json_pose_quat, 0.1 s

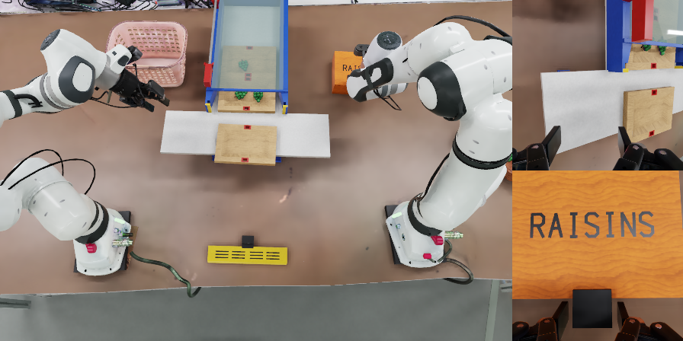R 508 -402 60, 18 -2 -98, -10 -100 1, 56. L 328 300 268, -3 -53 -85, -5 -85 53, 66. Camera -304 -4 1267, 38 1 -93, -2 -100 -1
{"right": {"position": [0.508, -0.402, 0.060], "rotation": [0.008, 0.995, -0.049, 0.089], "gripper": 0.056}, "left": {"position": [0.328, 0.300, 0.268], "rotation": [0.276, 0.961, -0.027, -0.006], "gripper": 0.066}}

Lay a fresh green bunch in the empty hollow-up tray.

{"right": {"position": [0.505, -0.403, 0.064], "rotation": [0.006, 0.995, -0.046, 0.087], "gripper": 0.058}, "left": {"gripper": 0.065}}
